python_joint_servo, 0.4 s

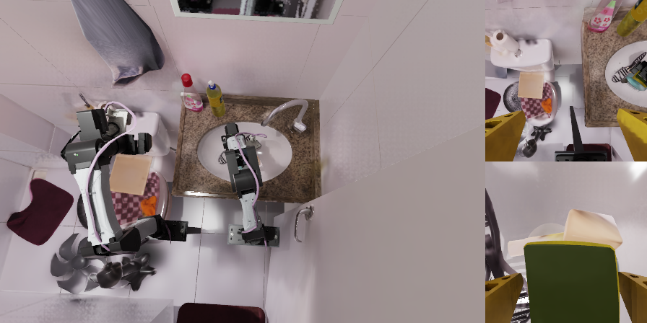R joints 15 125 69 -37 13 63, 342 -133 85, 1 -23 -97, -74 -66 15, 94. L joints 13 78 98 -82 6 11, 281 236 460, 47 -1 -88, 1 -100 2, 94. Camera 15 -142 1248, 26 1 -97, 6 -100 0
right.servo_j([0.269, 2.182, 1.204, -0.649, 0.224, 1.105])
right.gripper.move(0.094)
left.servo_j([0.227, 1.360, 1.705, -1.437, 0.113, 0.184])
left.gripper.move(0.094)

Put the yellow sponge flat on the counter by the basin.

right.servo_j([0.260, 2.189, 1.198, -0.632, 0.225, 1.088])
right.gripper.move(0.053)
